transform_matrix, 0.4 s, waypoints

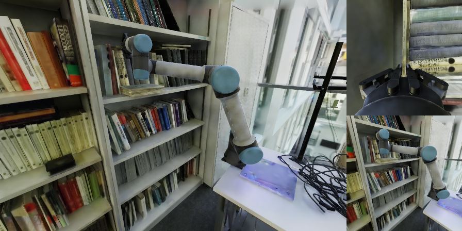R 601 406 710, 98 -20 3, 2 -1 -100, 10. Camera -249 887 624, 64 -69 -34, -73 -68 0
matrix: -0.200 0.024 0.980 0.601 -0.980 -0.013 -0.200 0.406 0.008 -1.000 0.026 0.710; gripper: 0.010

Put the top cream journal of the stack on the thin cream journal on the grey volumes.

matrix: -0.201 0.035 0.979 0.604 -0.979 -0.010 -0.201 0.405 0.003 -0.999 0.036 0.710; gripper: 0.000
